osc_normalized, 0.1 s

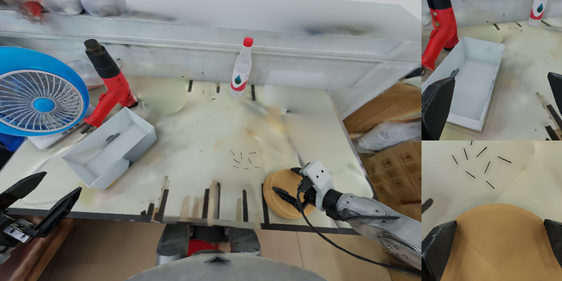R 192 -227 57, 58 42 -69, 58 -81 0, 82. L 165 286 184, 90 -36 -25, -37 -93 2, 82. Camera 101 12 473, 47 -5 -88, -3 -100 4

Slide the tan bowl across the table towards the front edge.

[-0.013, -0.008, 0.001, 0.004, -0.001, -0.030, -1.00, 0.000, 0.000, 0.000, 0.000, 0.000, 0.000, -1.00]
